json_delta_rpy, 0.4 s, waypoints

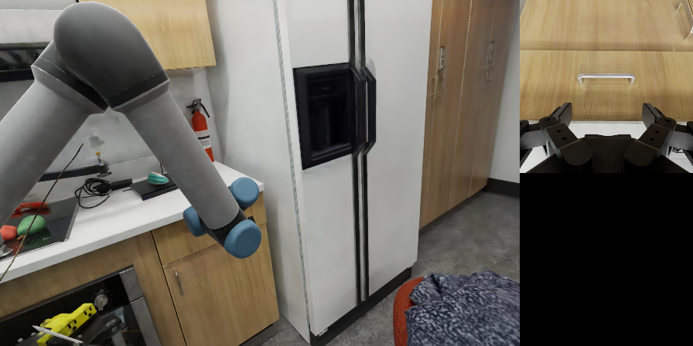R 610 253 -32, 18 79 -58, -97 23 0, 81. Camera 190 -455 378, 63 71 -32, 71 -69 -13

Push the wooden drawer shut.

{"done": true}
